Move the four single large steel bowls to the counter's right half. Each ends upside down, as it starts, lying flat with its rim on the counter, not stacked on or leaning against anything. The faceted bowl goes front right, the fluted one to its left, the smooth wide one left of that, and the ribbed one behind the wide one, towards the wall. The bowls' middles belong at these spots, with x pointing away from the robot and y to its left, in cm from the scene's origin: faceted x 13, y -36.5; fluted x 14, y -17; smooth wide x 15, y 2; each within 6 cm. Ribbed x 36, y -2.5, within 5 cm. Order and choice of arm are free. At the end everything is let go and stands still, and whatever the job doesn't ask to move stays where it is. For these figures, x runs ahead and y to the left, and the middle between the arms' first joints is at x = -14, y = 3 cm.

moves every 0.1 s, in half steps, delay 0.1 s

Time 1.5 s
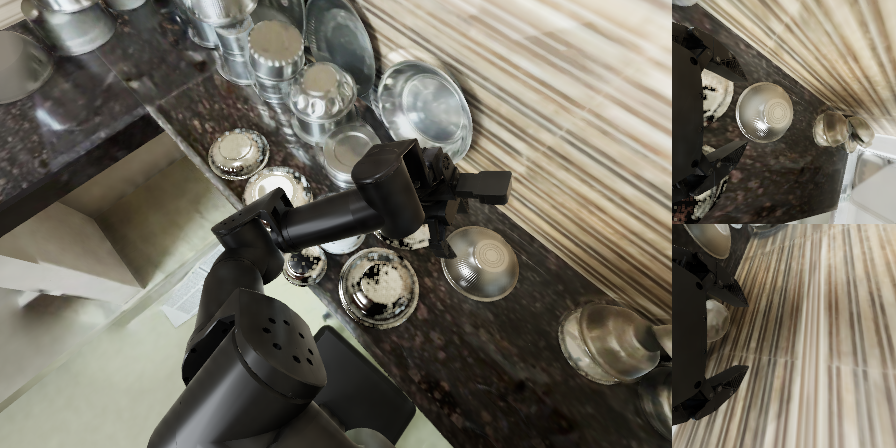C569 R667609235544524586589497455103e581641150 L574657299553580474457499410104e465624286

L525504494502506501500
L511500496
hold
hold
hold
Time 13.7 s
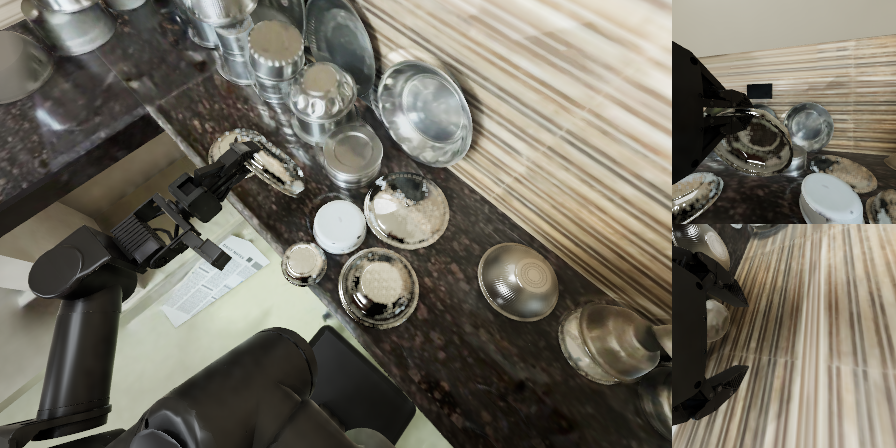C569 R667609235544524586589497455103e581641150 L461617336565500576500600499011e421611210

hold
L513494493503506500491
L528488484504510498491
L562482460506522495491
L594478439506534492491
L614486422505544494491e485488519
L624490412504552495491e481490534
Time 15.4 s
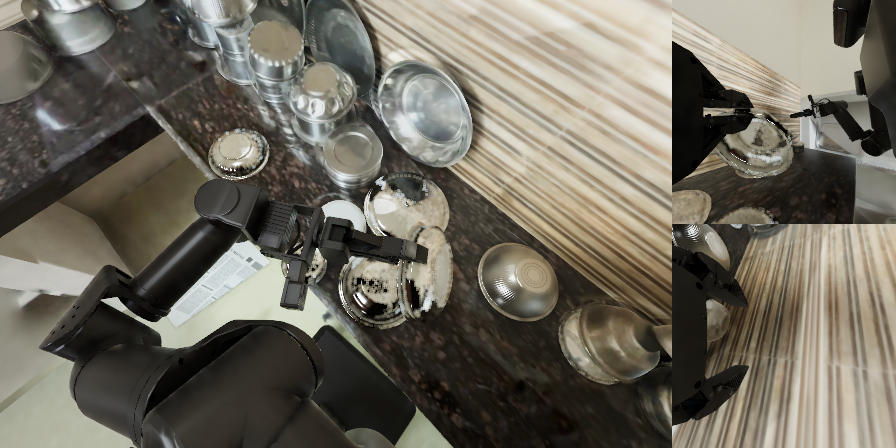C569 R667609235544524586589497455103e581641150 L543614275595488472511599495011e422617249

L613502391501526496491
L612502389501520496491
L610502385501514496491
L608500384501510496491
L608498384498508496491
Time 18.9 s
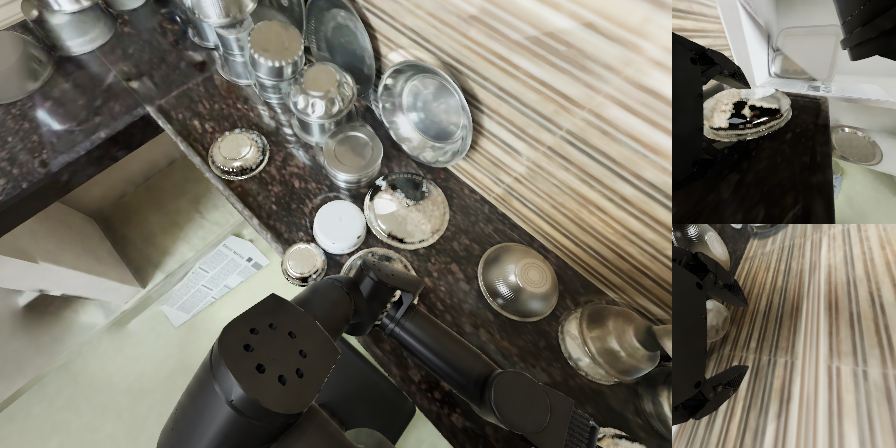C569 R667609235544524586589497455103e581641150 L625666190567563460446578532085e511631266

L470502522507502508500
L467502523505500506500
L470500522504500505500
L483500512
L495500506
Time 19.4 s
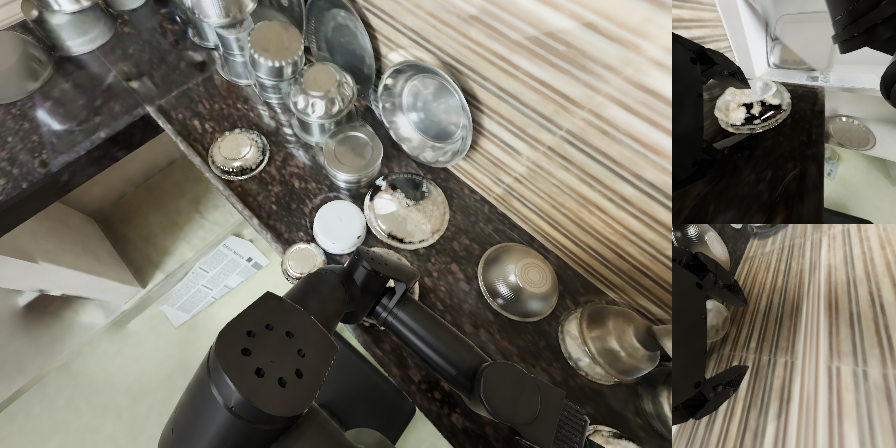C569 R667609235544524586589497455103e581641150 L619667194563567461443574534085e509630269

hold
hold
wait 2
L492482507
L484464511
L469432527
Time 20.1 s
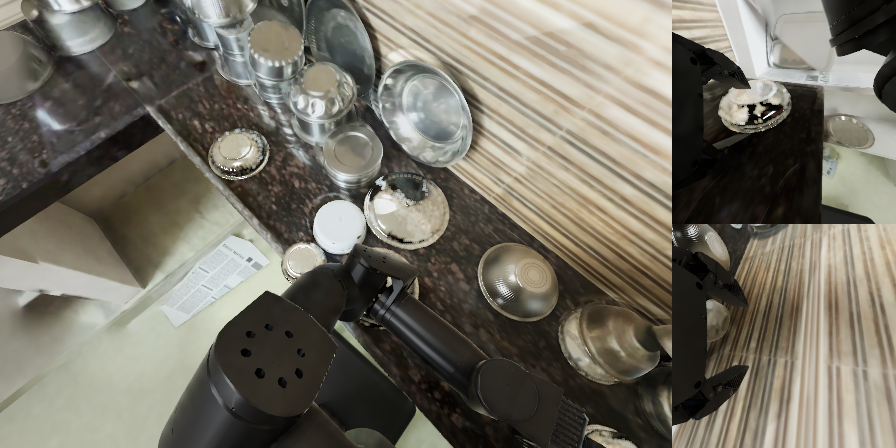C569 R667609235544524586589497455103e581641150 L617663195563567461442574535085e506629273

L455412541501498498500
L440420580502494497500
L425438606503492500500
L416458630503488502492
L415462632504488501492
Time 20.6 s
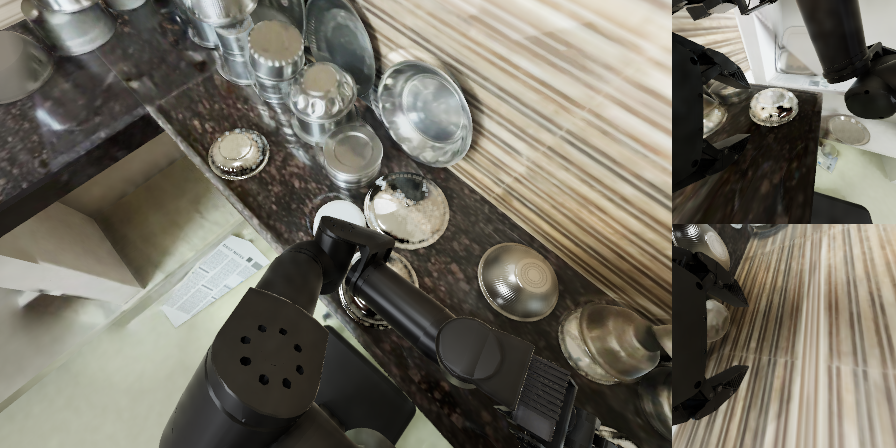C569 R667609235544524586589497455103e581641150 L601645214565568465441574533085e490624284

L407472633506486502490
L401478631508482503493
L394488626509476505492e348438523
L390494622508474506494e343424507
L383502614507472511492
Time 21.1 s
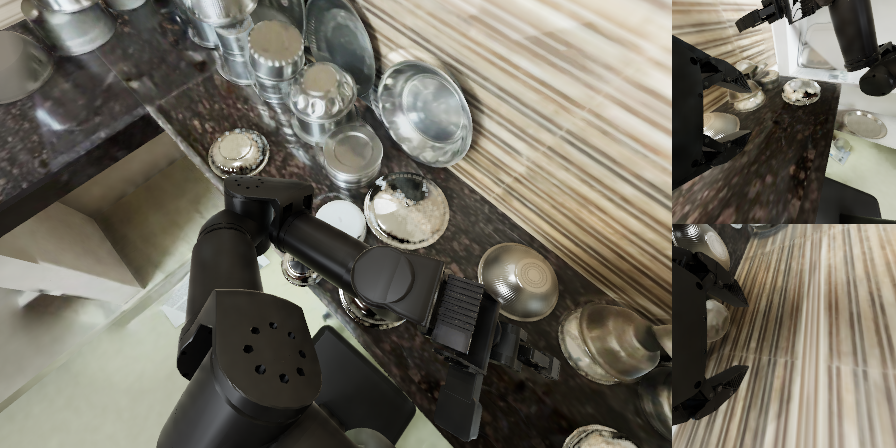C569 R667609235544524586589497455103e581641150 L576639245568570479435571526071e456605294

L381506617510470510494
L377506615509470512492
L372510618509468515494
L374508622512468514492
L371510623511470516494
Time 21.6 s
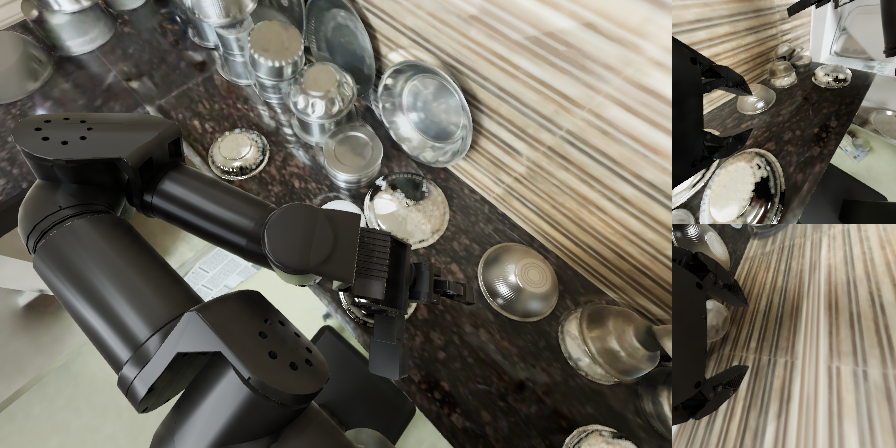C569 R667609235544524586589497455103e581641150 L545639275565576501424565509060e426562285

L374508625509468517491e481318404
L377504632509464517493e496362408
L379506629508464516490
L382506629505462514492
L386506629503462515488
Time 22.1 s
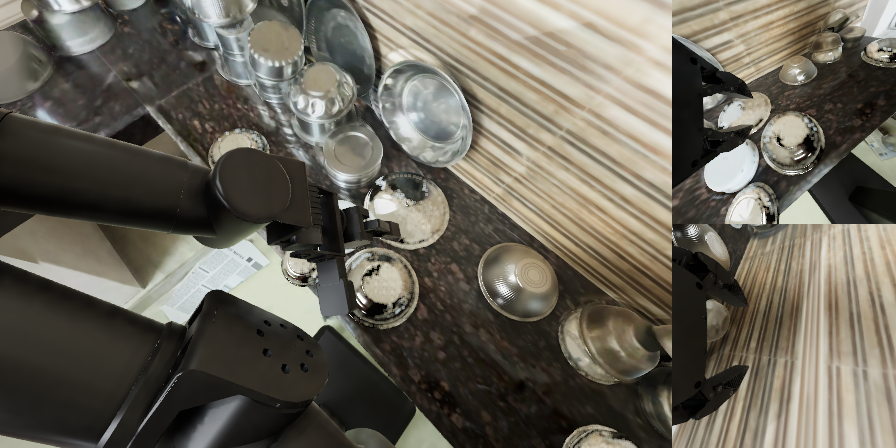C569 R667609235544524586589497455103e581641150 L516640306551583522417554487047e422532269

L389506629503460515492
L393508627499460514488
L394510626497460513491
L394510626497462513487
L395512621495462514491
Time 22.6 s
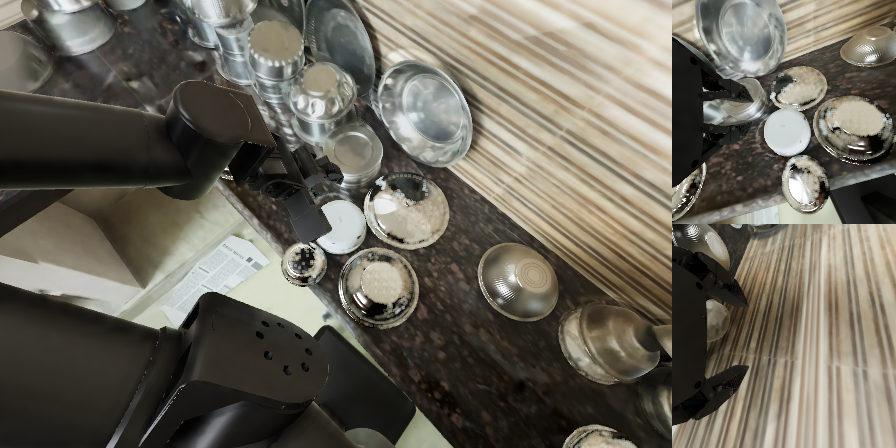C569 R667609235544524586589497455103e581641150 L491642335532588535420545460033e423531267

L397510622493462512488
L401510621494462511492
L401516618493464509489
L402524609491466508493
L407532597492468507492
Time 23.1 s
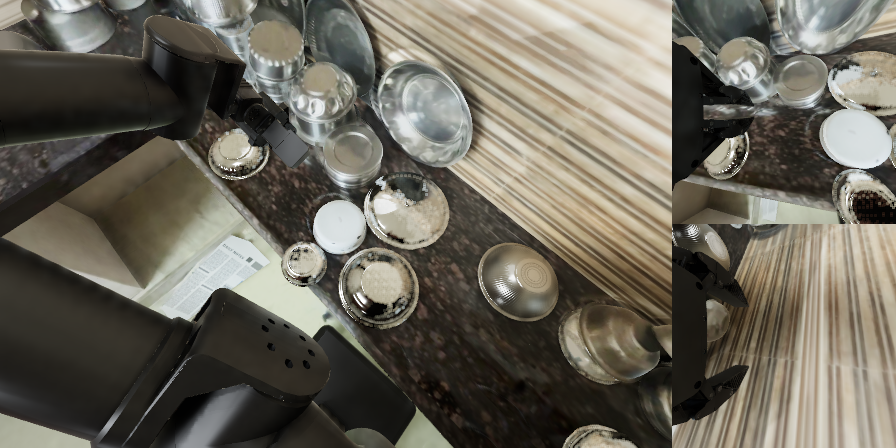C569 R667609235544524586589497455103e581641150 L463645367509593535435533431017e424541278

L412538584492470504495
L416546572490472503500
L416548569493474502500
L439540549494480501500
L461530530494486501500
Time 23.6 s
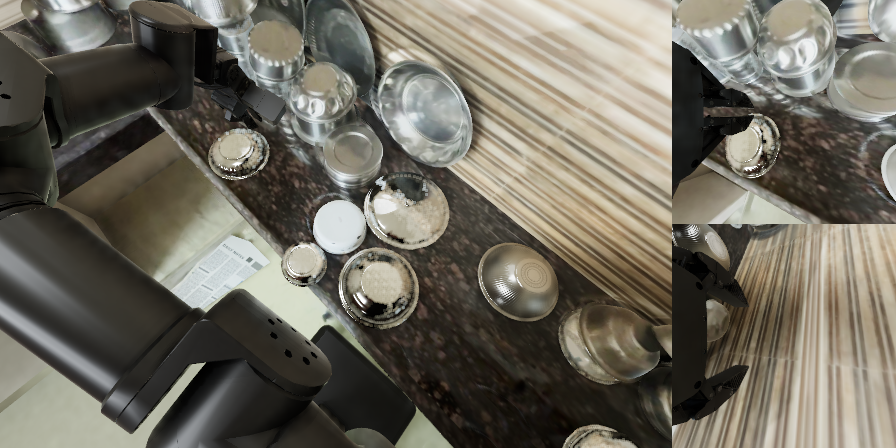C569 R667609235544524586589497455103e581641150 L443654383500595530451526417013e425555286

L483516515497494500500
L496508505
hold
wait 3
L502520507
L505536514500502500500
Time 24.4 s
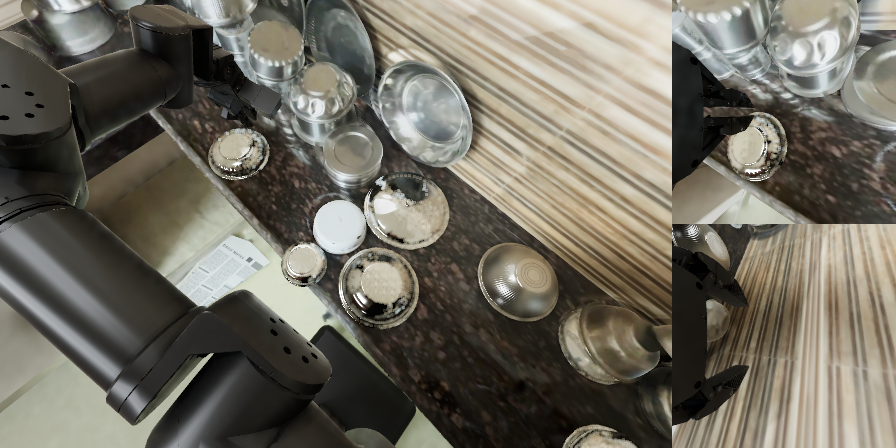C569 R667609235544524586589497455103e581641150 L442657385499595530452526416013e427564289

L509560517498504499500
L511570521500506497500
L506558505
L497536488
L480512474
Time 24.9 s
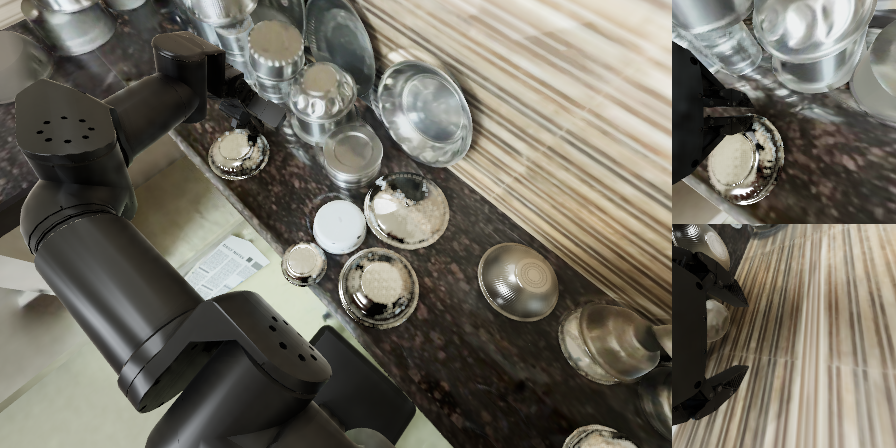C569 R667609235544524586589497455103e581641150 L444669387502595530450527418013e428572291

L471504465
L457502454
L452502445
L454502449498500506500
L464500462
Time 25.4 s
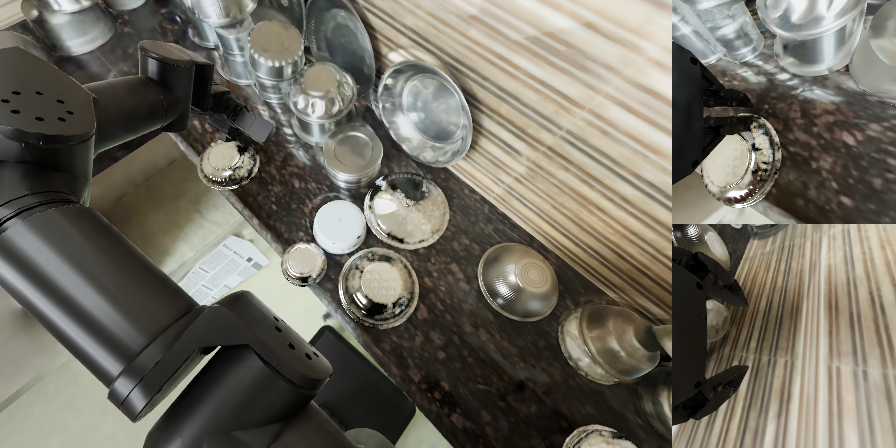C569 R667609235544524586589497455103e581641150 L436669377501595530450527418013e426560288

L477498472
L482496478
L490476487501502498505
L495454496502504494505
L483444486510504490517
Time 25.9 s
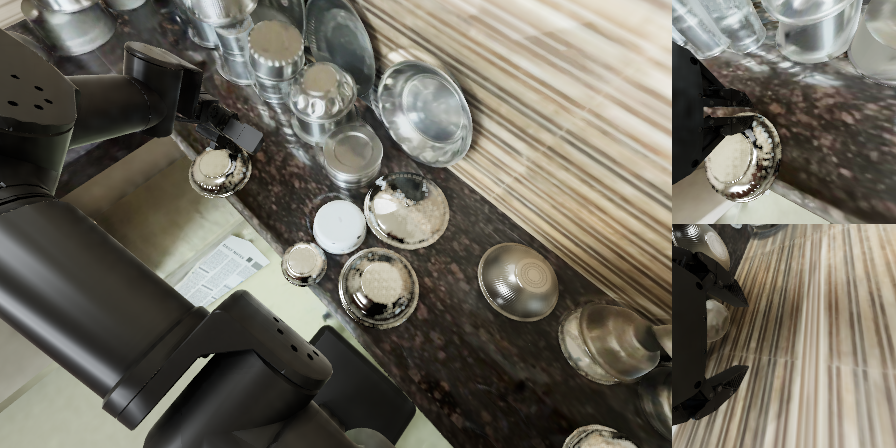C569 R667609235544524586589497455103e581641150 L433664373505595532449530419018e425550284

L468448473517504488515
L445468434521506486528
L431480413526508480521
L419492396521508476532
L419492399521508473523
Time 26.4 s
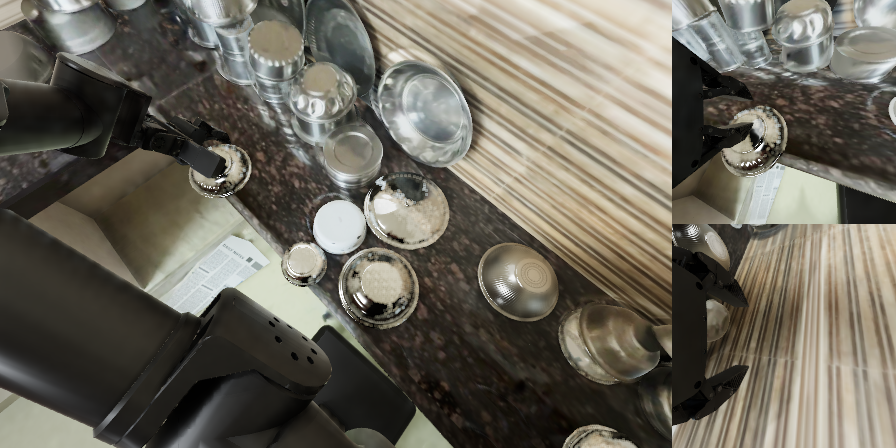C569 R667609235544524586589497455103e581641150 L423657357524584548450553431051e422543276

L430506417522506472529
L442520435523506470520
L473554463529504469522
L490580487536500470514
L509576495526502477511
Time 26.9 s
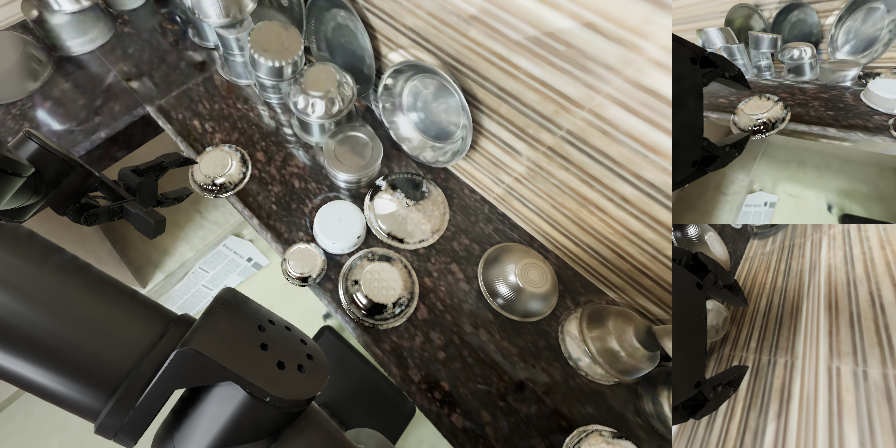C569 R667609235544524586589497455103e581641150 L411663346547557568467582454087e416555274

L511560496513502487506
L502526501506500495500
L501514496
hold
hold
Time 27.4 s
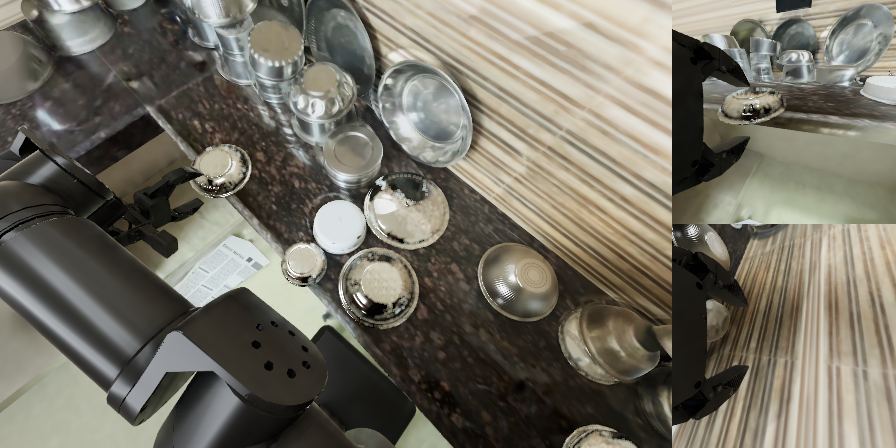C569 R667609235544524586589497455103e581641150 L413670345550550570471586459092e418572280

hold
L505498514506500495500
L510498523513500490500
L521508532519500485500
L525510540524502483500
L520506520513504490493
L510498497501504498493
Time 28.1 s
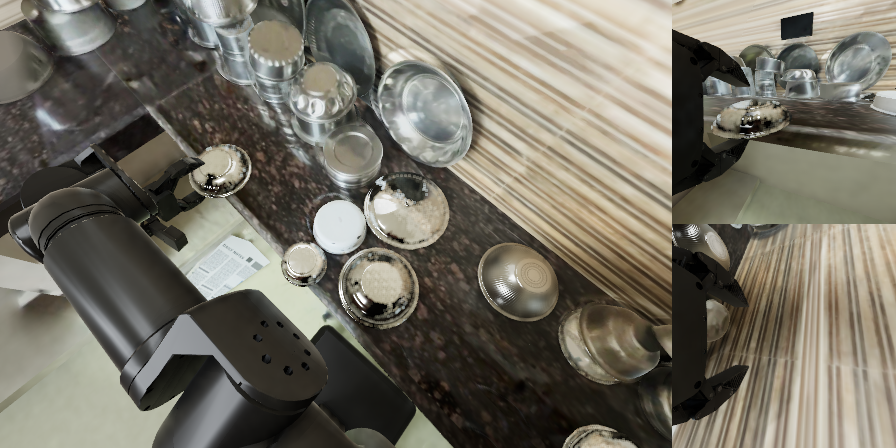C569 R667609235544524586589497455103e581641150 L417669353555531577482595474091e421581283

L496478495501500498489
L496468499504498498492
L497460498504498498480
L496446499505498496483
L499432507506500495471
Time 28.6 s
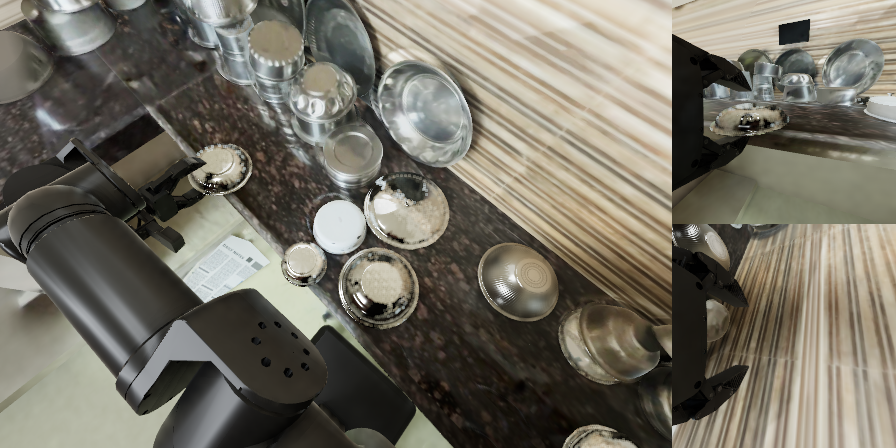C569 R667609235544524586589497455103e581641150 L416661352556529578483596476070e420575281

L503426512508500493478
L512420527511498493472
L523422536509498495480
L528428542511500493477
L526438541511500493484
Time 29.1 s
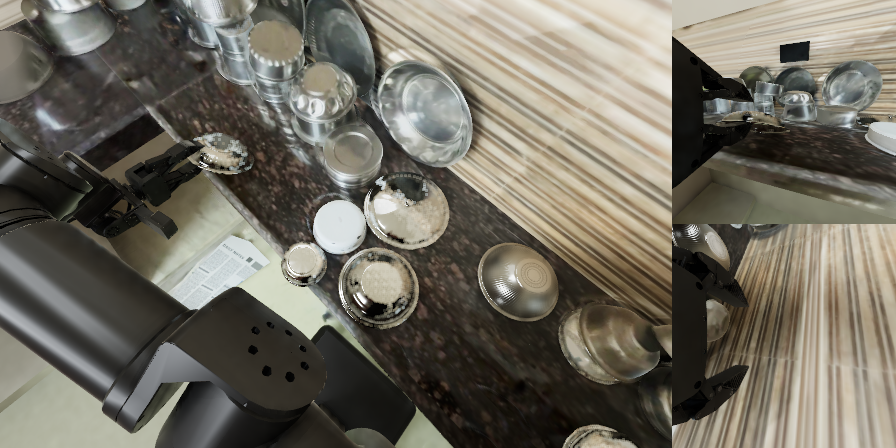C569 R667609235544524586589497455103e581641150 L420644358557521580488598483033e416564277

L525462532506500495478
L521474529505500496484
L516484522501500498480
L511486516501500498487
L505482509501500498494
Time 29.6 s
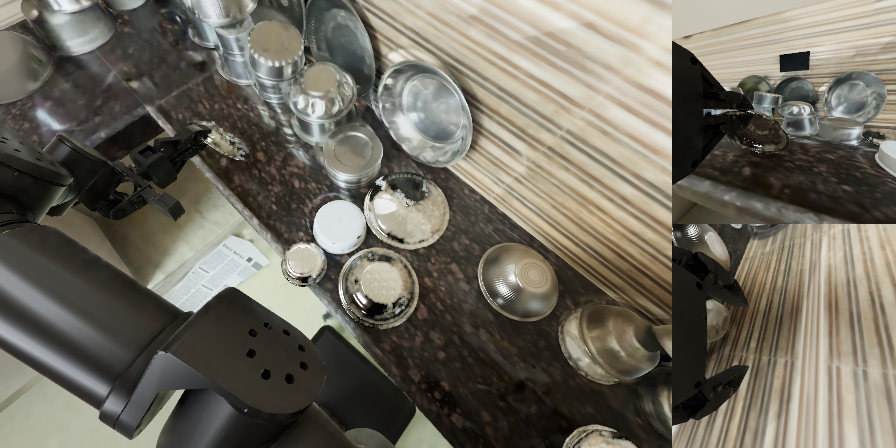C569 R667609235544524586589497455103e581641150 L425638364557518580490598485006e416561276

L505480506
L502454504
L502430501
L496428502
L497440500
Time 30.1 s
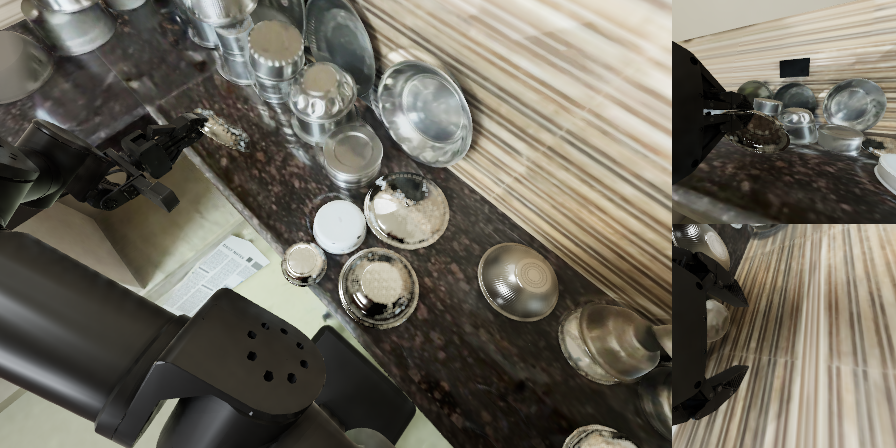C569 R667609235544524586589497455103e581641150 L425626365557518580490598485006e415555272

L501470498
L500488500
hold
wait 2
L515496491505504496496
L526494482509508495496
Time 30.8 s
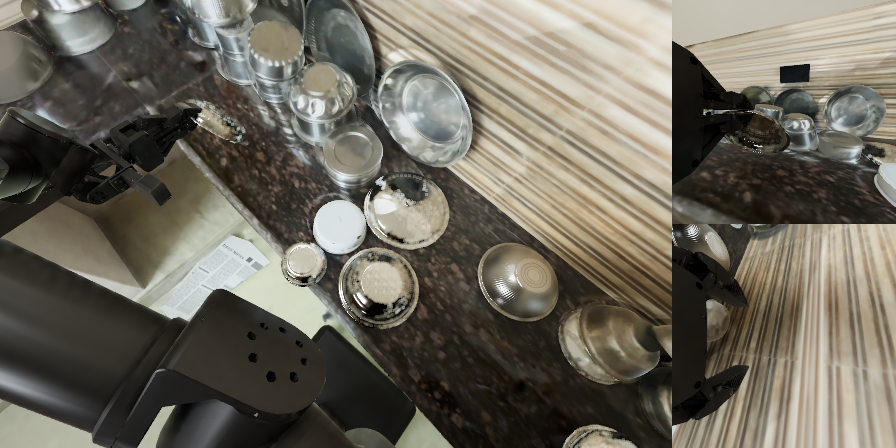C569 R667609235544524586589497455103e581641150 L427623364559515579491599488006e414552270

L561494461514518488496
L587490444519528482496
L612492425512536484496
L620496414505538491496
L623490411502540494496
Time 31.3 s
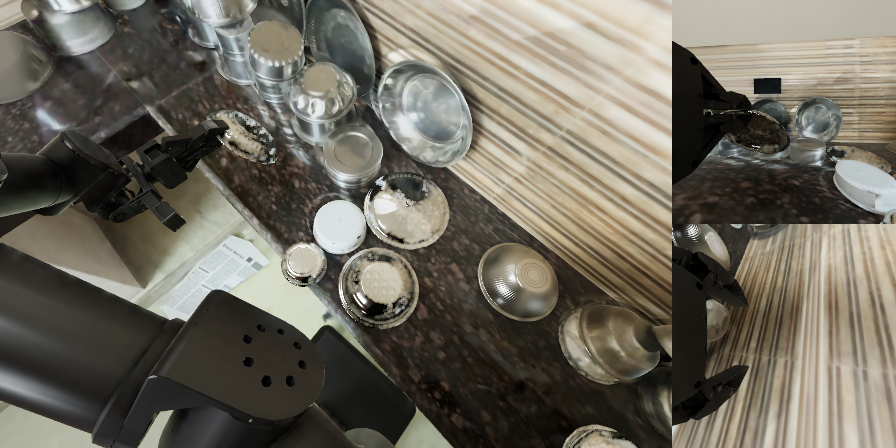C569 R667609235544524586589497455103e581641150 L449622348578502562499600499006e414552269

L621492409502540497496
L623492411502540497496e493492479
L624494409500542497496e492498484
L623488411502540497496
L624488409502540497496
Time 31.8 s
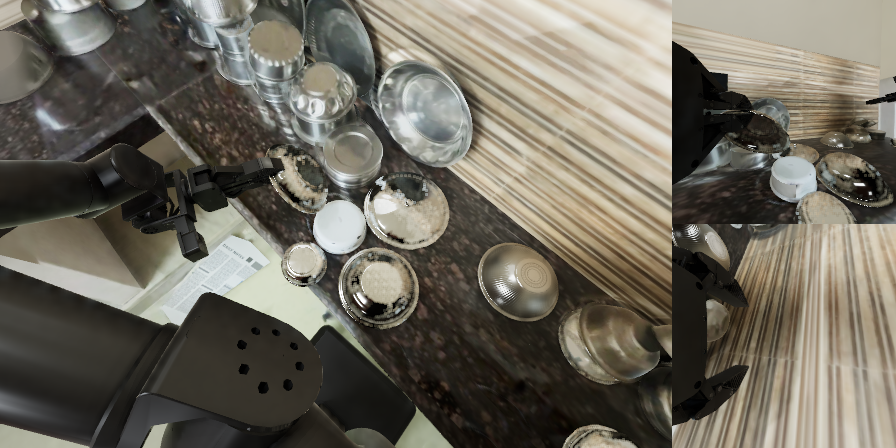C569 R667609235544524586589497455103e581641150 L480622324596501529499600499006e413550267

L623490408500542497496
L625492408500542497496
L627494406500542497496
L625492405500542497496
L625492405501542496496e523530551
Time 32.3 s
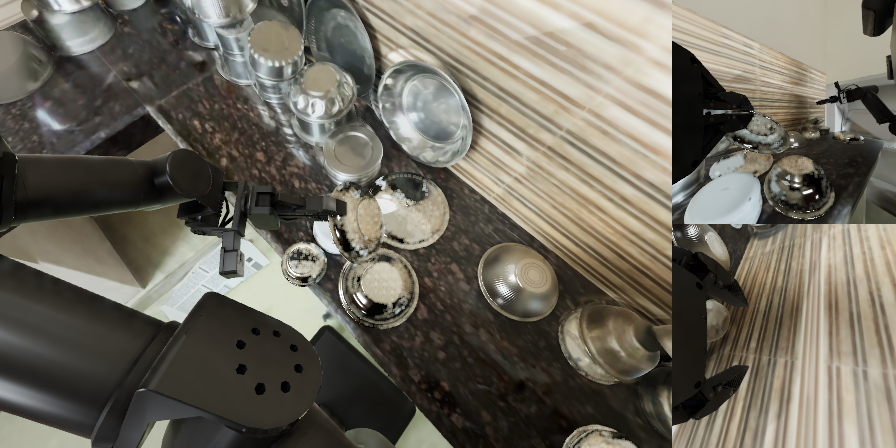C569 R667609235544524586589497455103e581641150 L511622300600502493498600499006e415554272

L626492403501544496496e529542561
L623500398498542499496
L622500399497538498496
L620502398498534496496
L621504397499530494496
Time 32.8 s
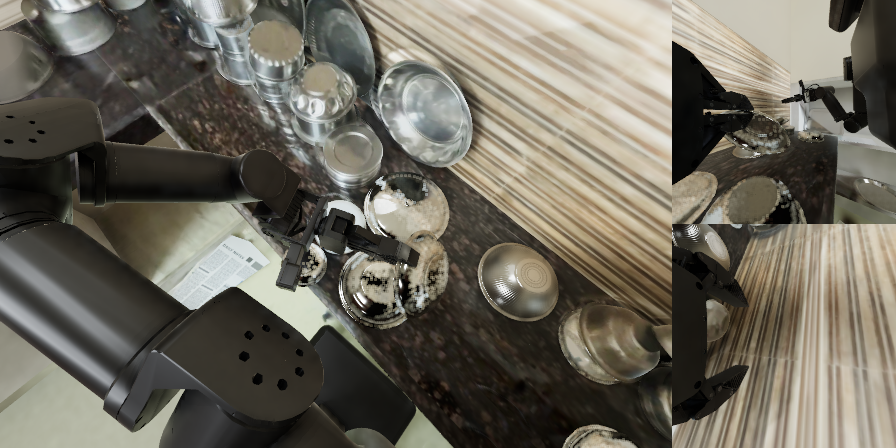C569 R667609235544524586589497455103e581641150 L541624276592503460497600501006e424569286

L620508395498526496496
L618512394498522496496
L616514393496518495496
L613518391496516495496
L613524391497514498496e597624502
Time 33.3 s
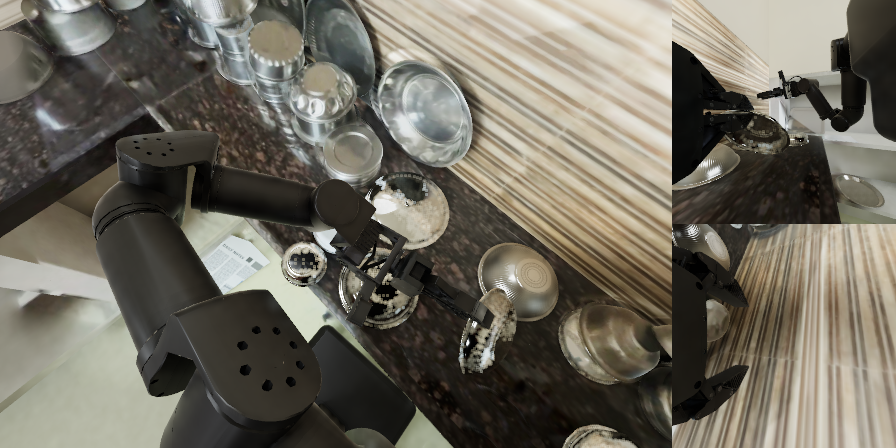C569 R667609235544524586589497455103e581641150 L571630251583501445499600501006e443594295

L613526391497512498496e605624486
L609528400495508496496
L603534403497506498496
L578528429
L552520449
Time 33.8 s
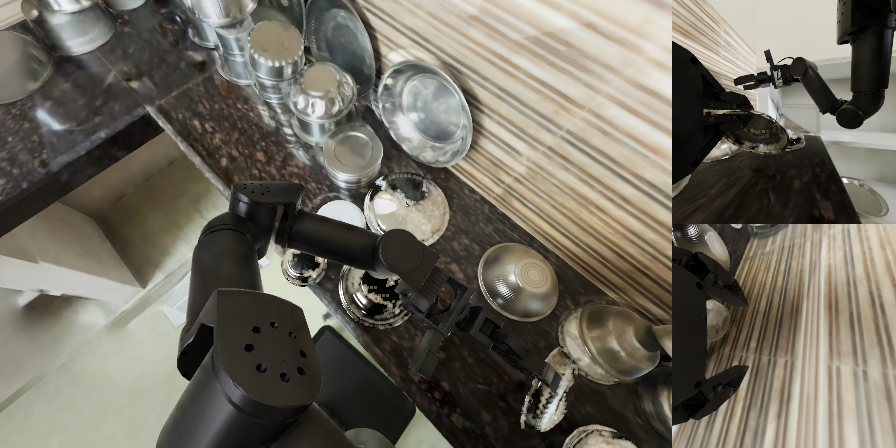C569 R667609235544524586589497455103e581641150 L596638228580500440500600501006e465616293

L530522475499500502514
L514520485
L500512497504500505515
L493504502507500508508
L485514509512500517521e484490508
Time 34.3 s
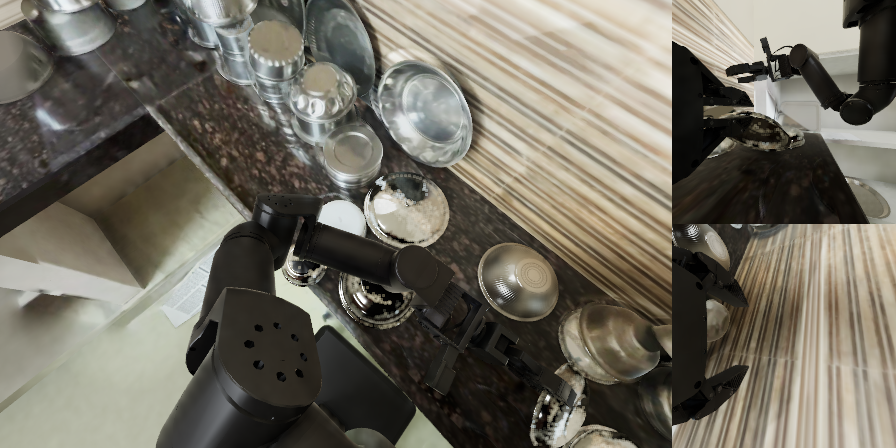C569 R667609235544524586589497455103e581641150 L599643226580507440494600504023e470619291

L482530516520500526519
L478546518525500532530
L478558518529500538522
L485558513529502535525
L491554505523502528516
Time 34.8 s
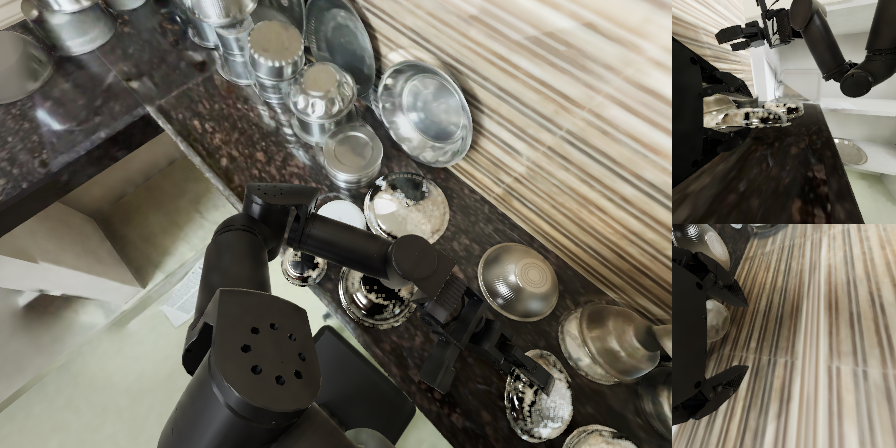C569 R667609235544524586589497455103e581641150 L594659230571545446463589527060e470617294

L497546500520500523517e524508496
L497542498517502521511
L490522503512502514507
L484510511507500511500
L478504516505500509500
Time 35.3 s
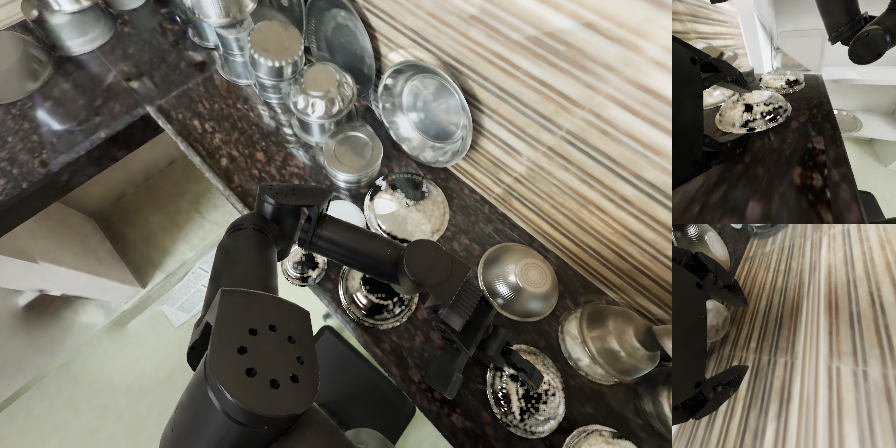C569 R667609235544524586589497455103e581641150 L592666231563561452451579537074e473616294

L475504519507500508500
L473502522507500508500
L472500523505500506500
L485500516
L495498506
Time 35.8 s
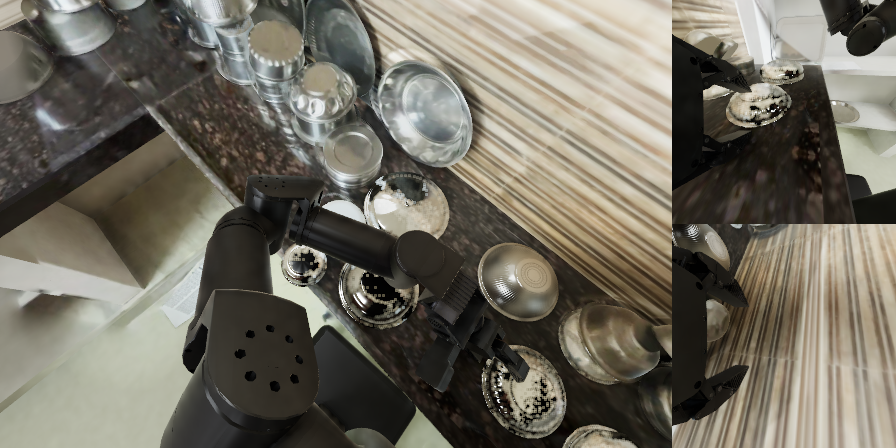C569 R667609235544524586589497455103e581641150 L586667236559567455447575540074e469613296

hold
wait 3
L492482507
L485464513
L469430527499498502500
L456408537498494503500
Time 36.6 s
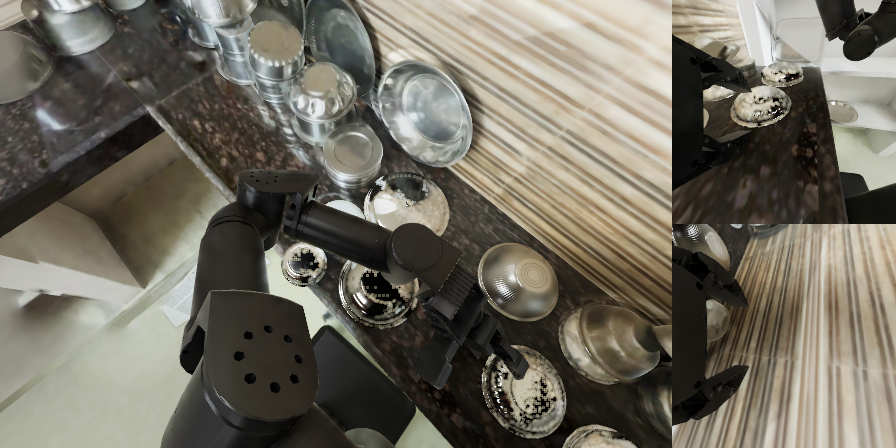C569 R667609235544524586589497455103e581641150 L581657239558567454445574538074e462607298

L440410554491482511500
L424422562484470521500
L417458564477456530509
L415488563470448535509e397432476
L412508558466444537512e405426469
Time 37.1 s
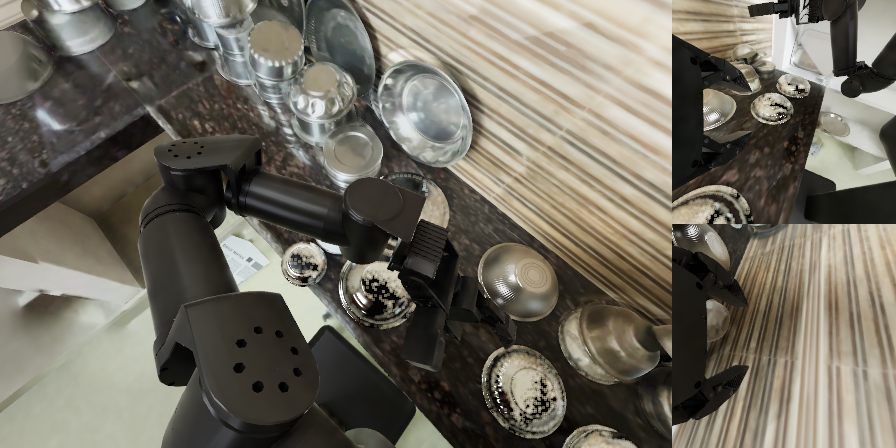C569 R667609235544524586589497455103e581641150 L564643252558570459424565505080e444591298

L413514554466442537508
L413516554468442538510
L415512558469442537507
L416510559469440537509
L415510560470440535507
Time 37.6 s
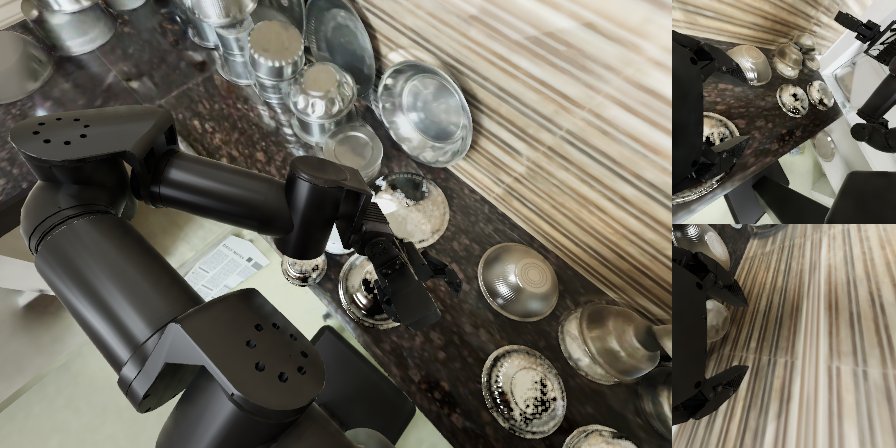C569 R667609235544524586589497455103e581641150 L543645265554576464422529444093e427570289

L414512562473440532509
L408516565473440532507
L403532566483458522506
L403548569493478512500e491440465
L418550550494488508500e501462483
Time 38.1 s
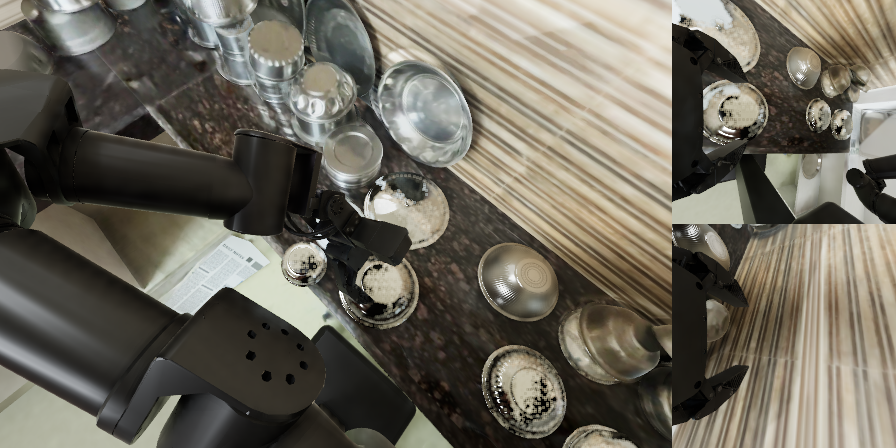C569 R667609235544524586589497455103e581641150 L522650280552580470448503415103e420552279

L437542529497494508500
L469522511
L488510503
L497504500
L497504500
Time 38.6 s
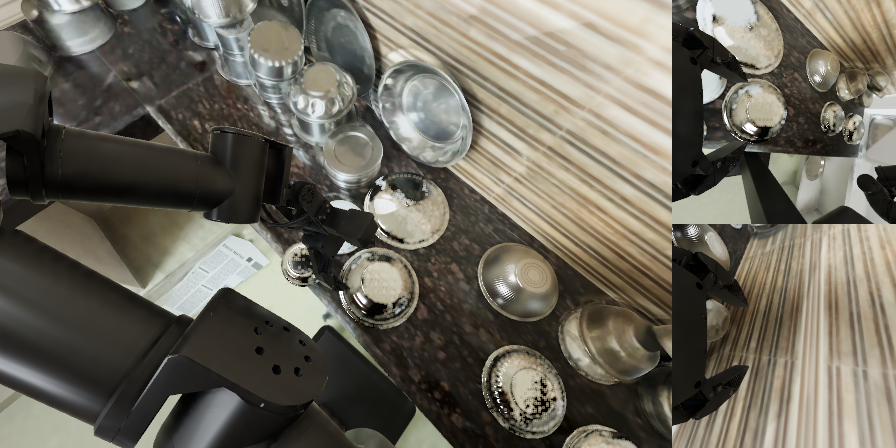C569 R667609235544524586589497455103e581641150 L514655284550581470450500414103e420549278

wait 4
L500520500
L503538500
L505560496498502499500
L508576496
L514558488
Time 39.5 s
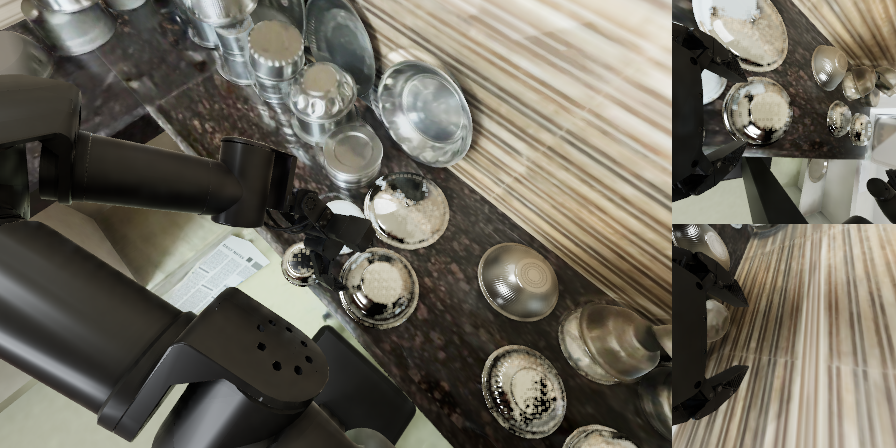C569 R667609235544524586589497455103e581641150 L515666284551581471449501414103e421555281

L522532482
L526510482
L528500481
L541498474
L557498466
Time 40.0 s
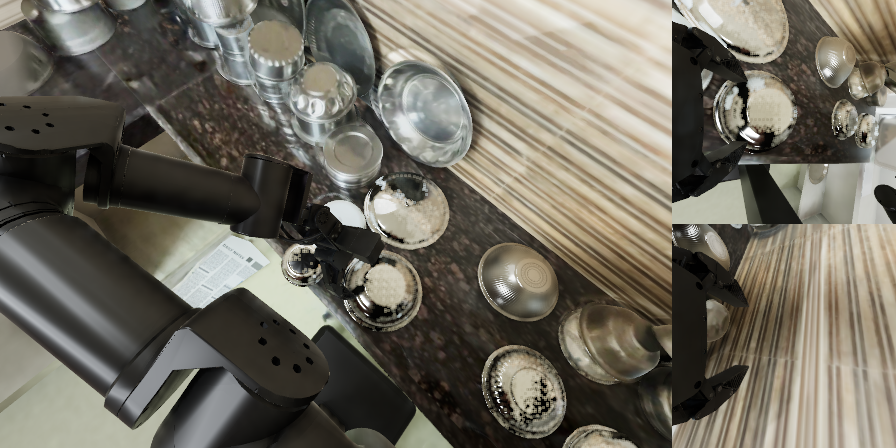C569 R667609235544524586589497455103e581641150 L521671280550581470449500414105e424565286

L572496457
L577494453
L578494452
L579492450
L580492453
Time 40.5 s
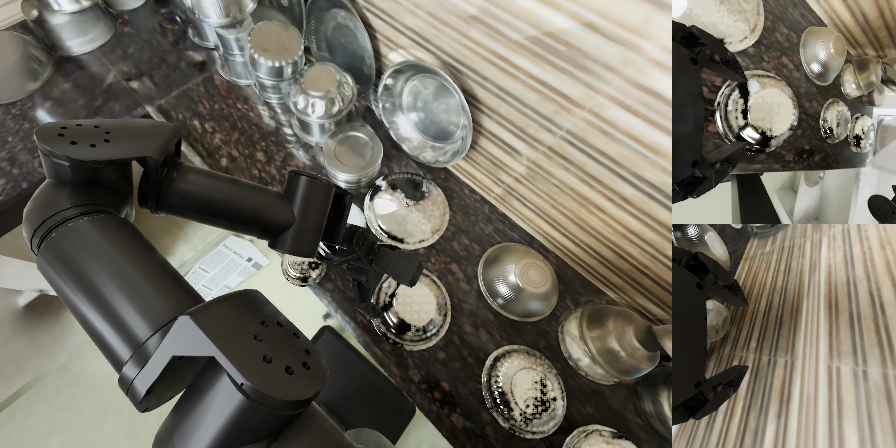C569 R667609235544524586589497455103e581641150 L538671270550582471450499414105e430580292

L580492453
L569492460
L556492467e546564506
L541494476e534550501
L533494477
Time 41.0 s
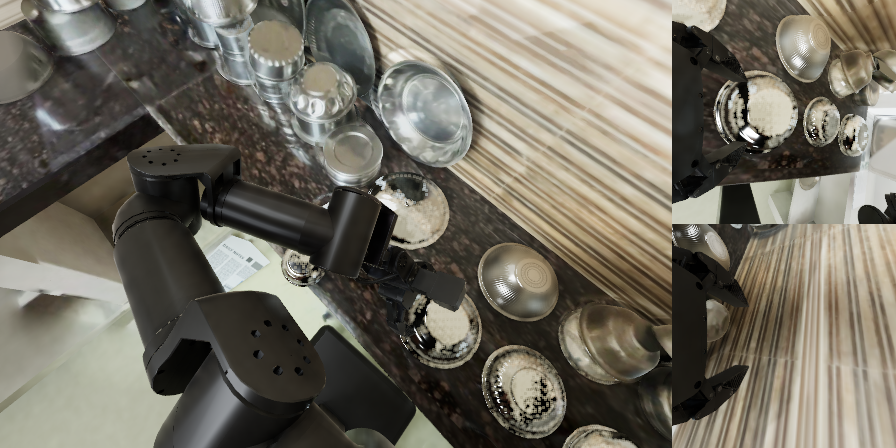C569 R667609235544524586589497455103e581641150 L553671262550581470449500414105e441596295

L517498485
L505498494
hold
hold
L495486504
L491472505
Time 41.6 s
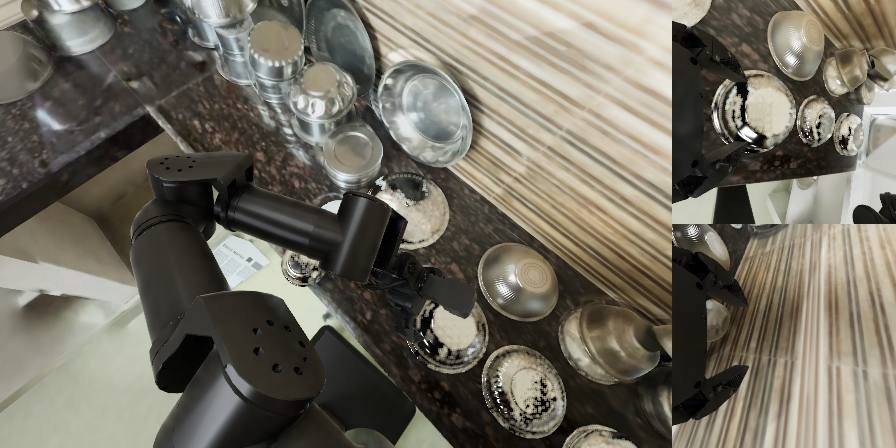C569 R667609235544524586589497455103e581641150 L554670260550581469449499414105e443597296

L482442516
L476418522
L472406529
L471406531
L479430527
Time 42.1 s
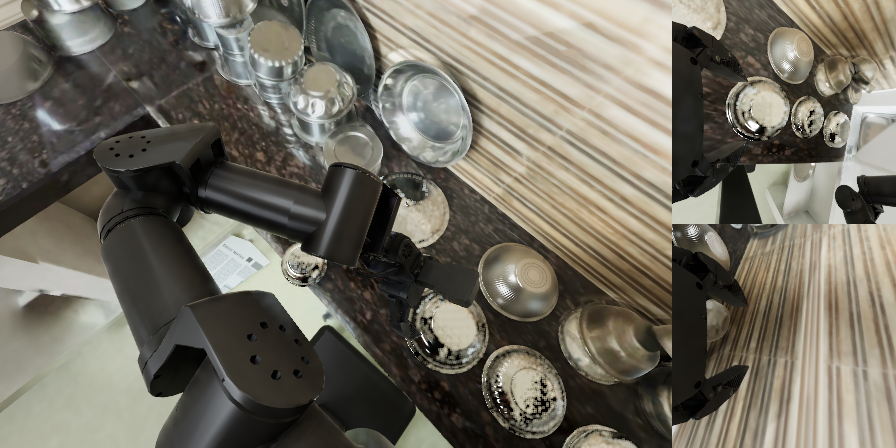C569 R667609235544524586589497455103e581641150 L547651263550581468449498414105e438586296

L488454521
L495478509
L499492507
hold
hold
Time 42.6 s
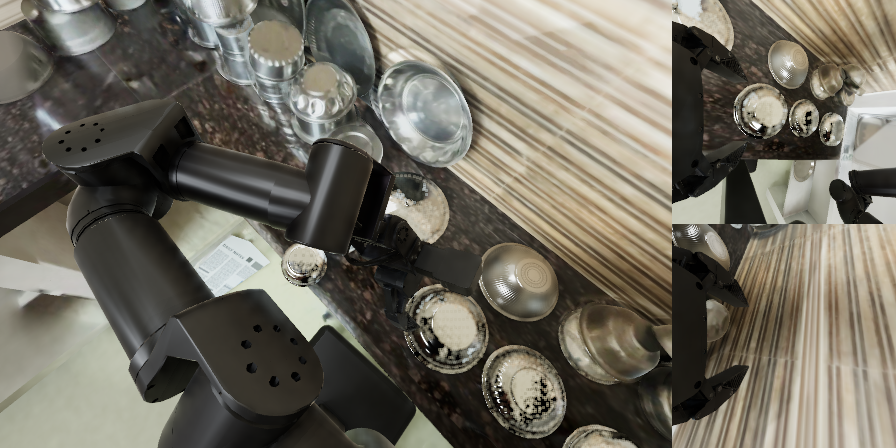C569 R667609235544524586589497455103e581641150 L546645265551581470449500414105e434579295

hold
hold
hold
hold
hold
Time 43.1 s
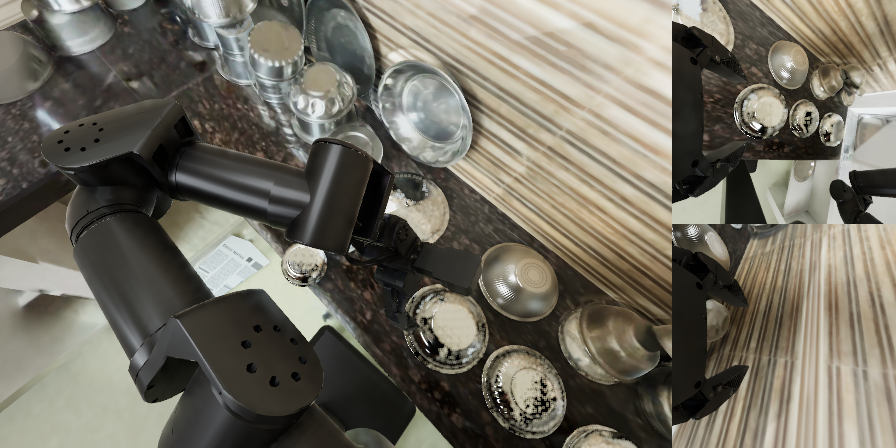C569 R667609235544524586589497455103e581641150 L546645265551581470449500414105e434579295

hold
hold
hold
hold
hold
